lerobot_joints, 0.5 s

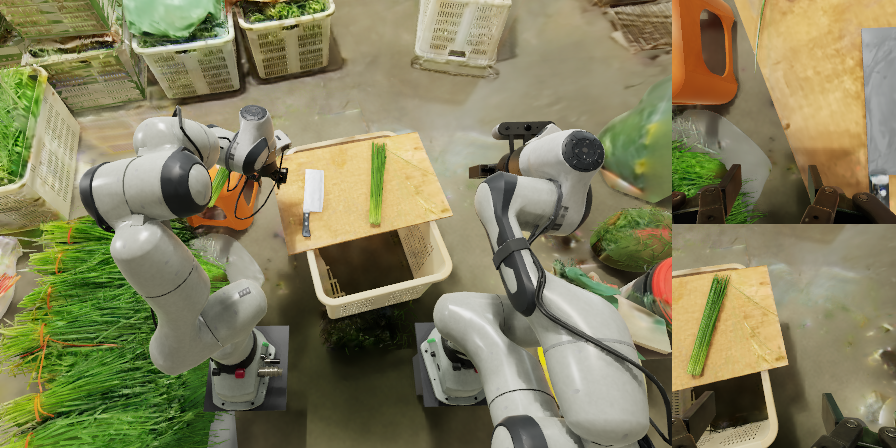R joints -6 -64 -5 -162 -2 126 -9, 350 -360 407, 48 -2 -88, 0 -100 3, 88. L joints 35 21 -41 -131 25 144 -17, 533 249 97, 2 2 -100, -12 -99 -2, 59. Camera -197 45 1205, 46 -1 -89, -2 -100 0
{"right_j1.pos": -6.0, "right_j2.pos": -64.0, "right_j3.pos": -5.3, "right_j4.pos": -161.8, "right_j5.pos": -1.6, "right_j6.pos": 125.8, "right_j7.pos": -9.4, "right_grip.pos": 100, "left_j1.pos": 35.4, "left_j2.pos": 20.5, "left_j3.pos": -40.7, "left_j4.pos": -130.6, "left_j5.pos": 25.0, "left_j6.pos": 144.2, "left_j7.pos": -17.4, "left_grip.pos": 67}

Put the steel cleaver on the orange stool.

{"right_j1.pos": -6.0, "right_j2.pos": -64.0, "right_j3.pos": -5.3, "right_j4.pos": -161.8, "right_j5.pos": -1.6, "right_j6.pos": 125.8, "right_j7.pos": -9.4, "right_grip.pos": 100, "left_j1.pos": 30.1, "left_j2.pos": 16.3, "left_j3.pos": -44.3, "left_j4.pos": -135.9, "left_j5.pos": 20.6, "left_j6.pos": 145.5, "left_j7.pos": -27.1, "left_grip.pos": 67}
